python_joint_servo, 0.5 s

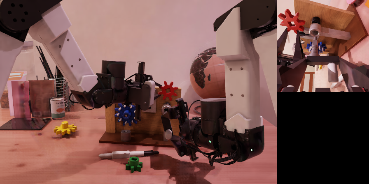R joints 34 113 15 90 3 78, 324 -89 94, 84 52 -16, -3 -25 -97, 62. L joints -39 116 58 53 9 91, 418 -65 174, 66 -74 -11, 8 -7 99, 27. Camera -338 -16 350, 97 1 -23, 2 -100 0
right.servo_j([0.591, 1.967, 0.267, 1.565, 0.048, 1.358])
right.gripper.move(0.062)
left.servo_j([-0.684, 2.021, 1.017, 0.919, 0.156, 1.595])
left.gripper.move(0.027)

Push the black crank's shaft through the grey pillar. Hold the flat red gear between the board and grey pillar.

right.servo_j([0.591, 1.968, 0.266, 1.566, 0.048, 1.358])
right.gripper.move(0.022)
left.servo_j([-0.650, 2.085, 1.079, 0.933, 0.256, 1.718])
left.gripper.move(0.000)
